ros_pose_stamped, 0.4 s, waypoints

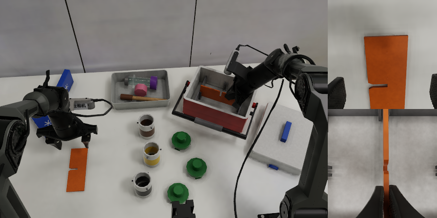R 435 -250 71, 24 42 -87, 87 -49 0, 4. L 301 249 73, -1 0 -100, -4 -100 1, 72. Camera -211 34 919, 58 -6 -81, -10 -99 0
right_pose: {position: {x: 0.4349, y: -0.2501, z: 0.0711}, orientation: {x: -0.835, y: -0.489, z: -0.217, w: 0.127}}
right_gripper: {position: 0.0037}
left_pose: {position: {x: 0.3010, y: 0.2485, z: 0.0728}, orientation: {x: 1.000, y: -0.020, z: -0.003, w: 0.002}}
left_gripper: {position: 0.0719}

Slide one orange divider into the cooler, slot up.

right_pose: {position: {x: 0.4349, y: -0.2479, z: 0.0545}, orientation: {x: -0.835, y: -0.489, z: -0.218, w: 0.128}}
right_gripper: {position: 0.0000}
left_pose: {position: {x: 0.3010, y: 0.2485, z: 0.0730}, orientation: {x: 1.000, y: -0.020, z: -0.002, w: 0.003}}
left_gripper: {position: 0.0727}
